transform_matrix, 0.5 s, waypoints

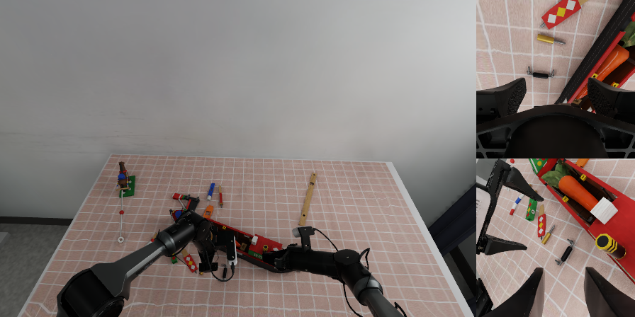R 278 -118 159, 30 78 -54, 46 -62 -64, 30. L 305 57 99, 9 -13 -99, 99 9 8, 85. Camera -43 -37 890, 70 2 -71, 3 -100 0
right matrix: 0.835 0.459 0.304 0.278 0.055 -0.618 0.784 -0.118 0.548 -0.638 -0.541 0.159; gripper: 0.030
left matrix: -0.084 0.993 0.089 0.305 0.988 0.095 -0.125 0.057 -0.133 0.077 -0.988 0.099; gripper: 0.085

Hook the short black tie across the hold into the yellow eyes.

right matrix: 0.894 0.257 0.368 0.247 -0.169 -0.566 0.807 -0.131 0.416 -0.783 -0.462 0.121; gripper: 0.029
left matrix: 0.107 0.994 -0.003 0.282 0.992 -0.107 -0.070 0.026 -0.070 0.005 -0.998 0.055; gripper: 0.086
